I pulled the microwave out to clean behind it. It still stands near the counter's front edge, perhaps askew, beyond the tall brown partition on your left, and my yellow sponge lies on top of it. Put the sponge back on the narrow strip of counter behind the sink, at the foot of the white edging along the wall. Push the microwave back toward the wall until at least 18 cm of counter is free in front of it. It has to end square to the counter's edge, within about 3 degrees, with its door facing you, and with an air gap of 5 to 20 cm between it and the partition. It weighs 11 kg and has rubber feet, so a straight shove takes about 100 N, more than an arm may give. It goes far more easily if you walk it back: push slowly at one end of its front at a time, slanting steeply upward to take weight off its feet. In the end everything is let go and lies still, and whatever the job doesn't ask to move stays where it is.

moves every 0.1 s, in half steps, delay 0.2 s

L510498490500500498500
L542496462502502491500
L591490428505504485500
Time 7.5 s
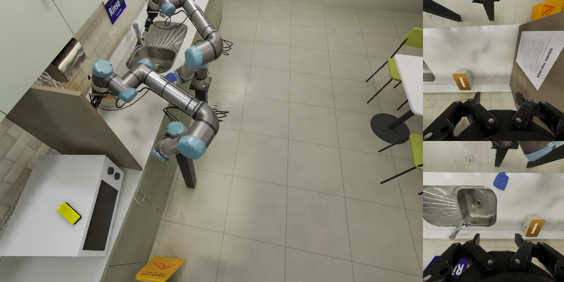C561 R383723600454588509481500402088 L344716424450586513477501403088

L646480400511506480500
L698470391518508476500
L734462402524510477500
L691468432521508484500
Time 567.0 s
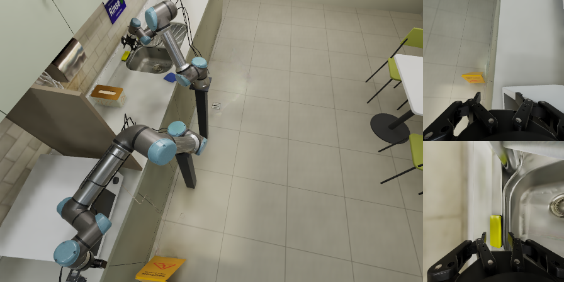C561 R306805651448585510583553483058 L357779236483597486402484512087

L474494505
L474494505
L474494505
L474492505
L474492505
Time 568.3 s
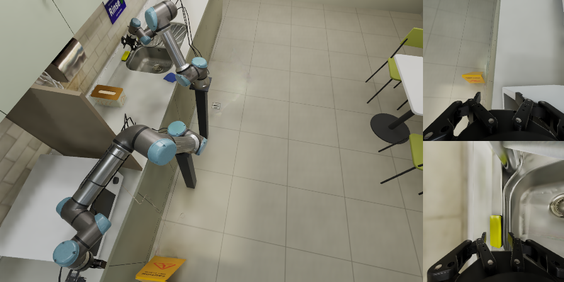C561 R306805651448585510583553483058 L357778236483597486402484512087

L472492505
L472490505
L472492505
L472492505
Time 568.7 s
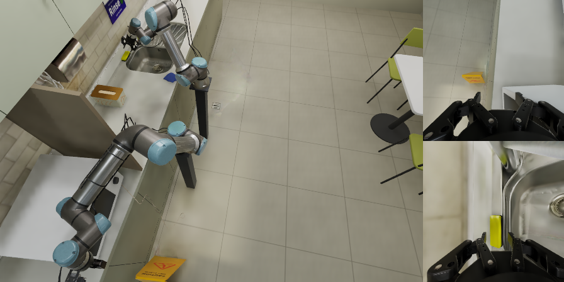C561 R306805651448585510583553483058 L357778236483597486402484512087

L472492505
L472492505
L472490505
L472490505
L500500500500500500500
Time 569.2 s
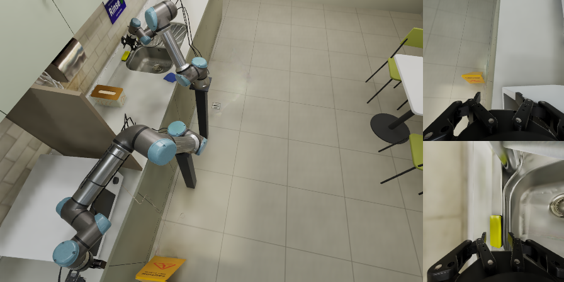C561 R306805651448585510583553483058 L357778236483597486402484512087

hold
L502508502
L502508502
L508508501
L512506500
L516504499
L514506499
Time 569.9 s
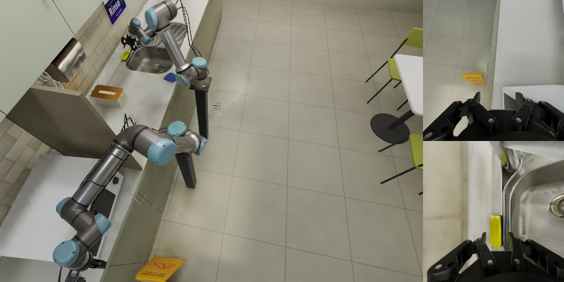C561 R306805651448585510583553483058 L357778236483597486402484512088

L513506502
L509508502
L505508503
L503508504
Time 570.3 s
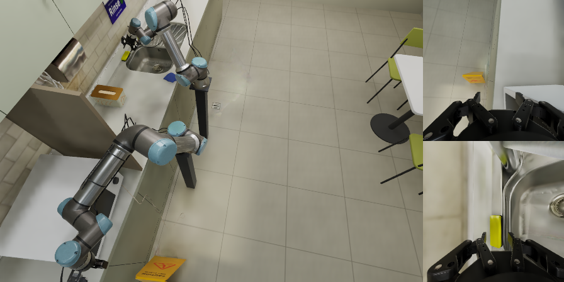C561 R306805651448585510583553483058 L358779236483598486402485512088

L503508504
L503506504
L503506504
L503506504
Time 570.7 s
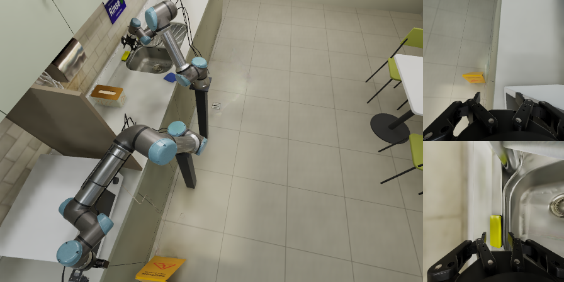C561 R306805651448585510583553483058 L358781236483598486402485512088

L500506502
L500506502
L500506502
L501508504
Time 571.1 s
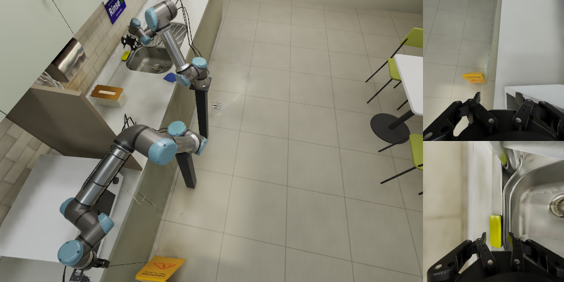C561 R306805651448585510583553483058 L359782237483598486402485512088

L501508504
L501508504
L501508504
L501506504
